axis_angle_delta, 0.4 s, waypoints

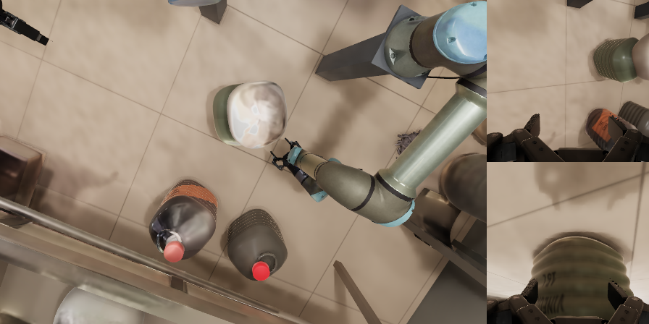R -434 -225 146, 31 74 -60, -92 39 0, 88. L -402 621 637, -18 -41 -89, 1 -91 42, 87. Camera -314 85 1531, -18 -14 -97, 43 -90 5

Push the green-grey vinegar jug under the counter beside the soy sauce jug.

right position: 7.4 0.4 -2.8; rotation: -0.39 -0.53 0.75 25.9; gripper: 8.8
left position: 0.0 0.0 0.0; gripper: 8.7
